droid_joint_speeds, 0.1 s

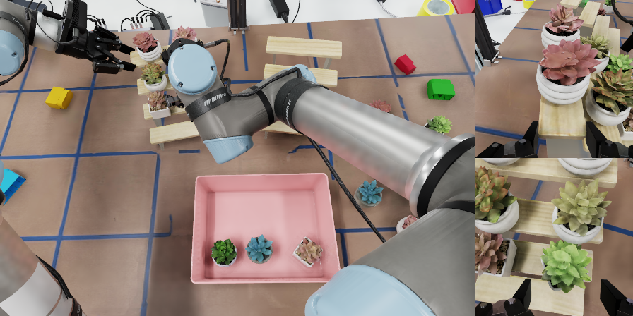R joints 120 -56 88 -149 -96 11, 627 110 149, 44 14 -89, 31 -95 0, 74. L joints -71 -126 -79 -76 41 105, 744 283 177, 13 -76 -64, -98 -17 0, 51. Camera 165 -18 802, 41 3 -91, -1 -100 -4

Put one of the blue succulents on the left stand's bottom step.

[0.01, -0.12, 0.08, 0.05, 0.00, 0.01, 0.04, 0.00, 0.00, 0.00, 0.00, 0.00, 0.00, 0.87]
